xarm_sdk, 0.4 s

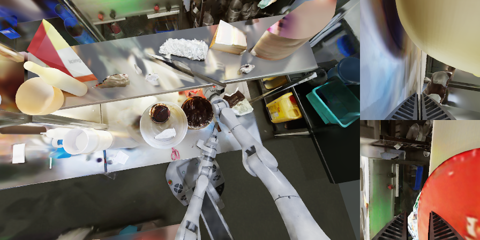R 787 -437 35, 82 -19 -54, -53 12 -84, 33. L 434 -353 42, 64 -74 -18, 23 -4 97, 3. Camera 483 -86 920, 12 -6 -99, -50 -87 -1
right.set_servo_cartesian([787.0, -437.3, 35.3, -122.7, 0.2, -102.9])
right.set_gripper_position(231)
left.set_servo_cartesian([434.1, -352.9, 42.0, 100.7, 8.1, 42.4])
left.set_gripper_position(24)

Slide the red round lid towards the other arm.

right.set_servo_cartesian([788.2, -435.6, 36.7, -122.6, 0.3, -102.7])
right.set_gripper_position(251)
left.set_servo_cartesian([434.0, -353.0, 41.8, 100.7, 8.1, 42.4])
left.set_gripper_position(0)
